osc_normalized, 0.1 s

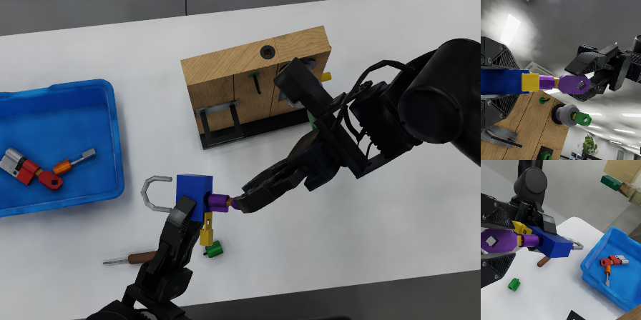R 372 10 287, -23 71 -66, 58 -45 -68, 30. L 377 97 239, 79 -45 41, 18 -47 -86, 28. Camera 233 38 1178, 22 -2 -98, -11 -99 0

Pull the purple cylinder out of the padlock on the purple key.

[-0.003, -0.017, 0.009, 0.000, 0.000, 0.000, 1.00, 0.000, 0.000, 0.000, 0.000, 0.000, 0.000, 1.00]
